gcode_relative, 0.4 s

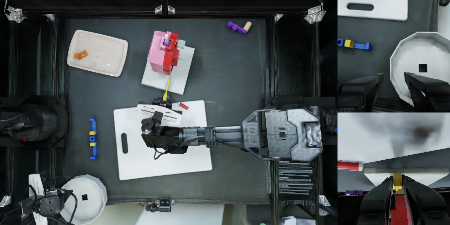R 88 1 37, 56 -16 -81, 25 97 -2, 11. L -216 333 83, 6 -40 -92, -99 -17 1, 36. Camera 15 -8 701, 3 -1 -100, 0 -100 1

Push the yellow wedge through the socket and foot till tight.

T1 G91 G1 X6.0 Y10.6 Z-5.6 A-0.3 B-0.2 C-0.9 S0.0
T2 G91 G1 X0.0 Y0.0 Z0.0 A0.0 B0.0 C0.0 S36.7
